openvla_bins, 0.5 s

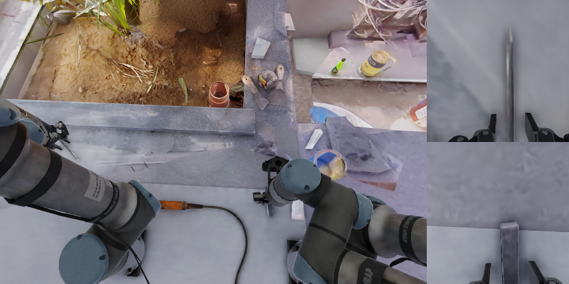R 195 206 734, 2 44 90, 100 -3 -1, 42. L -590 9 829, 2 36 93, -67 70 -25, 34. Camera 780, -2 -36 -93

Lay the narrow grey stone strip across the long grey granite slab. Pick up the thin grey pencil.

128 128 128 128 128 128 0 128 128 129 126 128 128 0
